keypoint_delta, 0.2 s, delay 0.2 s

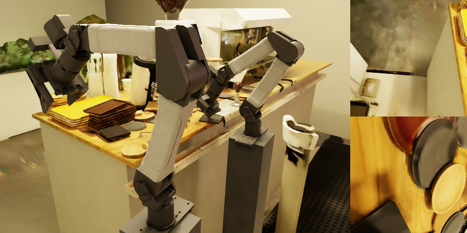R 134 441 1240, -41 83 37, -64 -55 53, 72. L -320 248 735, -63 64 44, 56 0 83, 74. Camera 481, 0 36 93, 100 0 0

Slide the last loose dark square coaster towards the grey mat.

R503481497497502497493495501 L500500500
